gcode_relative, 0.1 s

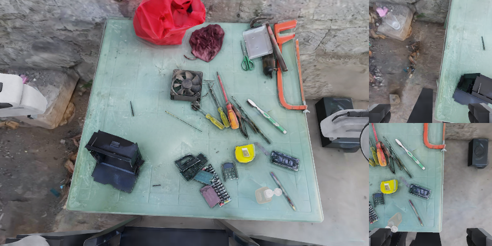R 327 -434 316, -1 0 -100, 2 -100 0, 78. L 352 394 310, 4 4 -100, 14 -99 -4, 78. Camera 122 -39 860, 38 1 -92, 3 -100 0

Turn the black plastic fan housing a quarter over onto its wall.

T2 G91 G1 X8.2 Y-21.6 Z-9.6 A1.0 B-0.2 C5.3 S77.8
